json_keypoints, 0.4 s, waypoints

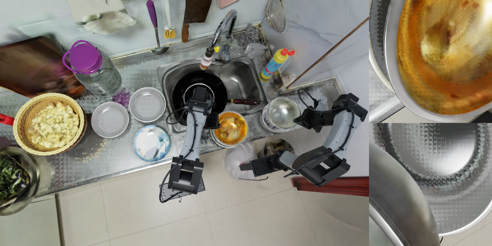R 158 -336 164, 26 30 -92, -70 -59 -39, 3. L 232 26 138, -19 -46 -87, -26 -83 49, 46. Camera 56 207 1085, 23 -6 -97, -25 -97 0
{"right": {"points": [127.2, -372.1, 274.3, 166.4, -329.4, 168.6, 150.3, -343.0, 159.6]}, "left": {"points": [255.0, 80.6, 242.5, 223.7, -1.4, 154.4, 241.1, 53.2, 122.0]}}

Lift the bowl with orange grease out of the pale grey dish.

{"right": {"points": [121.1, -374.8, 268.9, 163.8, -335.3, 163.4, 149.7, -346.9, 155.2]}, "left": {"points": [261.5, 74.1, 245.1, 229.7, -10.2, 159.1, 248.5, 43.3, 125.2]}}
